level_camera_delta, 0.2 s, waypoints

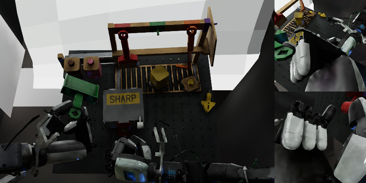R -52 790 208, -25 88 39, 96 16 23, 27, tips 51 106 74, 54 53 78, 28 80 14, 41 79 -2, 54 79 -14. L -166 622 250, -2 48 87, 88 43 -22, 18, tips 39 -95 72, 39 -51 74, 23 -73 15, 37 -72 0, 53 -72 -12. Camera 851, -2 90 43, 100 2 0

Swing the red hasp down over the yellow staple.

R498507503500499500506t500499500i500500500m500500500 L500500500500500500482t500500500i500500500
